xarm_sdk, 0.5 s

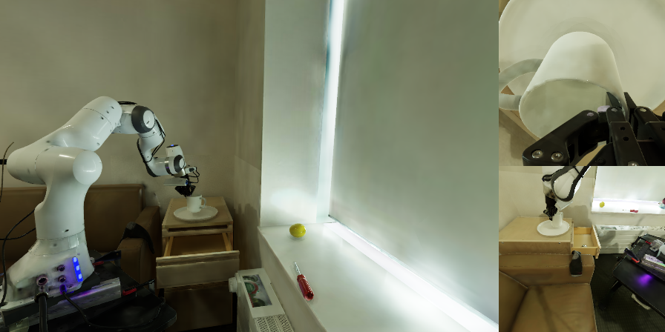R 715 337 109, 33 6 -94, -38 92 -7, 9. Camera -201 -843 520, 78 61 -14, 62 -79 2
arm.set_servo_cartesian([714.6, 336.6, 109.3, -175.7, 19.2, -156.3])
arm.set_gripper_position(83)

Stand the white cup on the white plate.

arm.set_servo_cartesian([744.3, 354.8, 80.9, -176.6, 19.7, -156.3])
arm.set_gripper_position(1)
